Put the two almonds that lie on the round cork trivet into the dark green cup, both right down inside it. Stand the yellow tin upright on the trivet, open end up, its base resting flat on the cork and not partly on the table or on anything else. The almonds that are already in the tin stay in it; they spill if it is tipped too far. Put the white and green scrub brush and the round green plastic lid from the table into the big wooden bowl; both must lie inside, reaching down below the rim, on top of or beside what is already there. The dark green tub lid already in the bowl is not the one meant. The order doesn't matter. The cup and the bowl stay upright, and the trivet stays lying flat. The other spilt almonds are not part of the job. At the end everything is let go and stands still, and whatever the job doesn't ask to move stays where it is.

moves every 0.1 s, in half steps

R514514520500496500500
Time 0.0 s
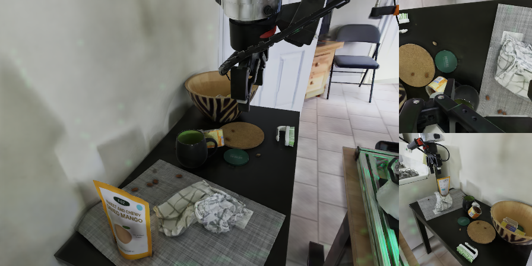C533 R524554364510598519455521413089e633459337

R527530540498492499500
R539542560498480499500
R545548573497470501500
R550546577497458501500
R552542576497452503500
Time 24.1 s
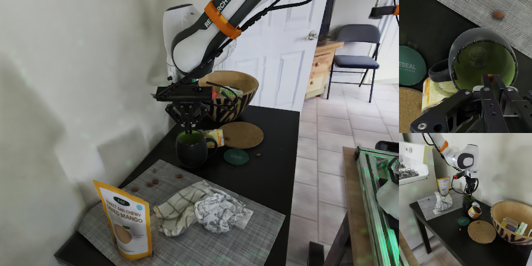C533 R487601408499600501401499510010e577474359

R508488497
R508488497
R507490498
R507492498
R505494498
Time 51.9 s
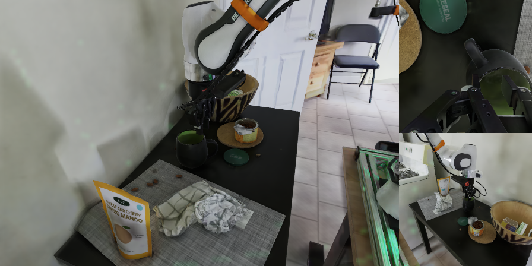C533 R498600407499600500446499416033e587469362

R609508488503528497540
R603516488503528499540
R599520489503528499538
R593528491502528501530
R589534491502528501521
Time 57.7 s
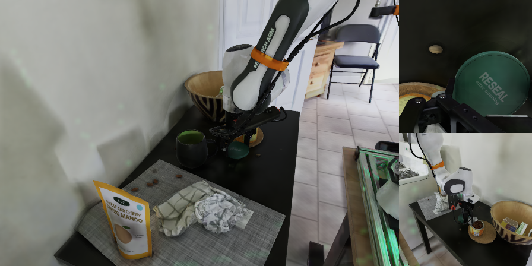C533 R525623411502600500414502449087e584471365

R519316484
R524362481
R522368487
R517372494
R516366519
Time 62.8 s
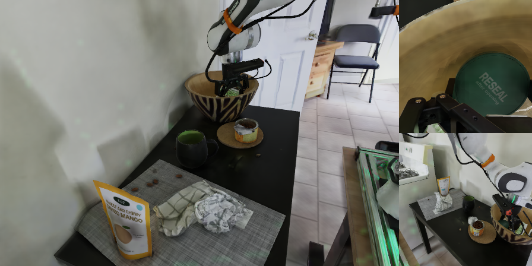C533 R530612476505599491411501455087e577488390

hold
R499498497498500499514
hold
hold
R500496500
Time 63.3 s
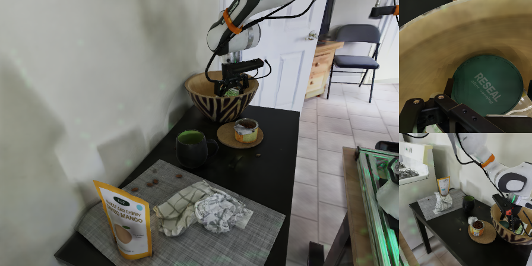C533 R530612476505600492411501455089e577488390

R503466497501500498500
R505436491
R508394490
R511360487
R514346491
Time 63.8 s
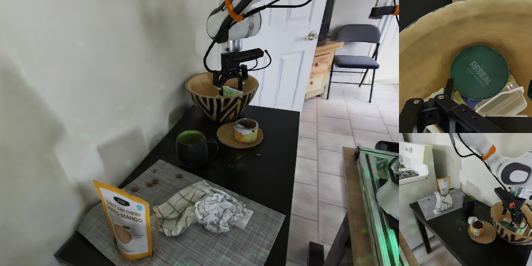C533 R528600477503600492411499454089e580484388

R514348492498502495500
R516396491498504493500
R517444489499504491500
R519482490500504489500
R519500490500504489500
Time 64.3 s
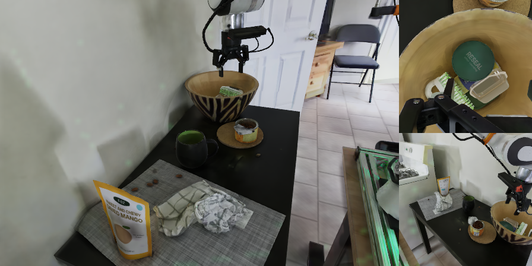C533 R528583477501600491412497453089e584479385

R516502491502504490500
R515502493502506490500
R514502492501504492500
R511502494500504494500
R508502497
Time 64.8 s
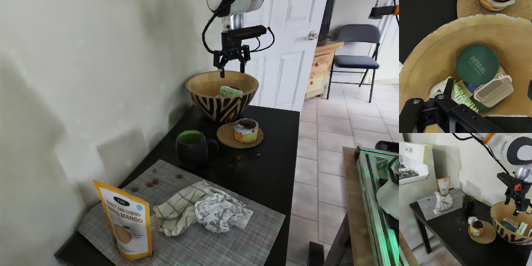C533 R529584476505599491411501455089e584479384

R504500500
hold
hold
hold
hold
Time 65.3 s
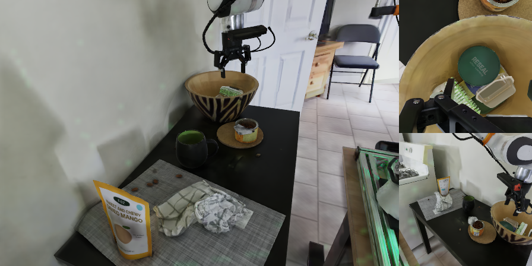C533 R530584476506599491410501456089e584479384

hold
hold
hold
hold
hold
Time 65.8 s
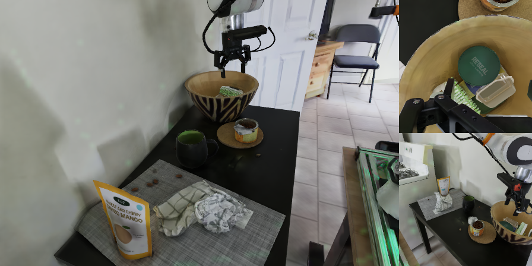C533 R530584476506599491410501456089e584479384

hold
hold
hold
hold
hold
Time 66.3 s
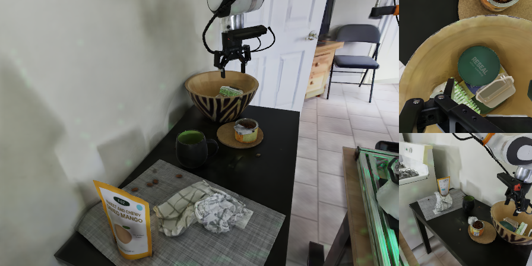C533 R530584476506599491410501456089e584479384

done
